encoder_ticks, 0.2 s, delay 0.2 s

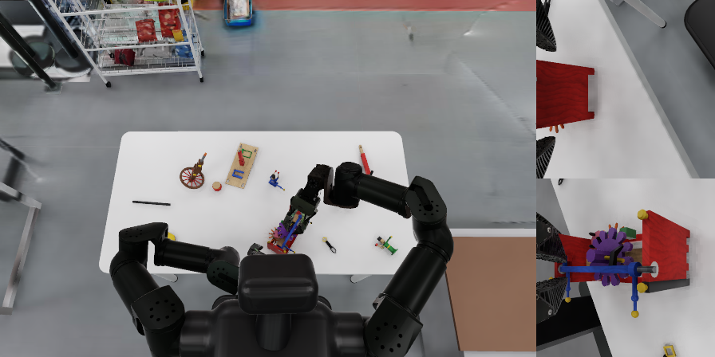R joints -92 -39 114 -94 154 17 -69, 320 -62 138, -48 29 -83, -50 -87 -2, 17. L joints -57 40 -102 -136 -79 -16 -77, 255 -5 74, 43 -25 -87, 50 86 0, 87. Camera 29 1 1346, 37 1 -93, 1 -100 -1
999,1608,3346,978,3804,2247,1267,17,1394,2508,885,502,1151,1864,1170,87

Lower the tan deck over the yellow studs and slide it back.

998,1607,3346,978,3803,2247,1266,18,1388,2518,889,478,1163,1862,1154,87
